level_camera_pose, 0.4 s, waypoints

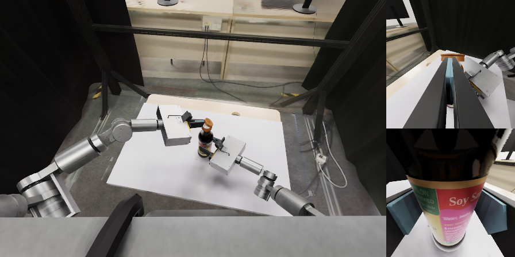R 57 702 420, -80 17 58, 59 -1 81, 61. L 24 551 420, 90 34 29, 31 0 -95, 0. Base. Camera 797, 0 81 58, 100 0 0
R514675355420517558559499581061 L506638355590534529531500405000 B500500500

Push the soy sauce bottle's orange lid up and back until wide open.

R514676355420518558559499581041 L509634356590533529531500405000
